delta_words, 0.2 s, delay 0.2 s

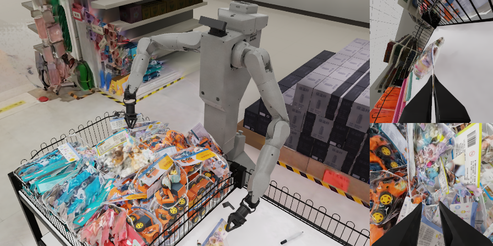R -352 1221 1738, 0 90 -44, -44 39 81, 35. L 219 1385 1061, -68 25 -69, -24 81 53, 2. Camera 1482, 0 56 83, 100 0 0

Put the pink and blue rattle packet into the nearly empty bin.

R right 4 down 5 away 2 tipaway 0 open 1 L left 1 away 2 cw 1 close 2
